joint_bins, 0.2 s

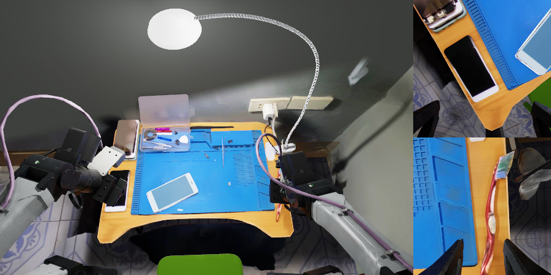R joints 16 77 38 -31 5 15, 264 -251 58, 35 1 -94, 0 -100 -1, 37. L joints -14 71 55 -59 3 10, 238 241 140, 23 -11 -97, -42 -91 0, 89. Camera 19 -34 834, 47 2 -88, 3 -100 0

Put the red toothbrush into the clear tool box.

128 128 128 128 128 128 109 128 128 128 128 128 128 255
